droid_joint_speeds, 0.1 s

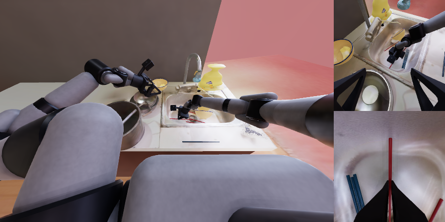R joints -49 21 -67 -69 9 26 -48, 539 -38 -119, 2 35 -94, 100 -5 0, 5. L joints -15 69 3 -139 58 47 -36, 501 120 184, 38 -72 -57, -88 -47 0, 89. Torso joints 628. Base. Camera 63 60 459, 69 0 -72, 0 -100 0

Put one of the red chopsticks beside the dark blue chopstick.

[-0.02, 0.03, 0.00, 0.00, 0.00, 0.01, 0.00, 1.00, 0.00, 0.00, 0.00, 0.00, 0.00, 0.00, 0.00, 0.01, 0.000, 0.000, 0.000, 0.00]
